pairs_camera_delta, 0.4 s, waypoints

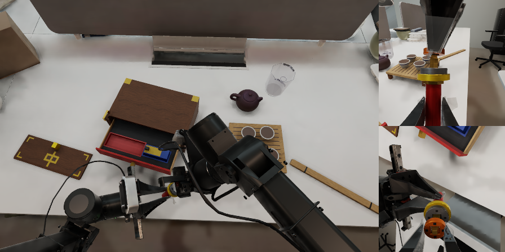R -18 137 546, -50 41 76, 85 5 53, 22. L -58 167 596, 97 -18 13, 22 88 -43, 16. Camera 750, 0 -44 -90

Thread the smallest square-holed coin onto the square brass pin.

R: position x=-5 y=+6 z=+9 rotation rx=+0.6 ry=+0.1 rz=+0.0 grip=-22 | L: position x=+0 y=+0 z=+0 rotation rx=+0.0 ry=+0.1 rz=+0.2 grip=-16
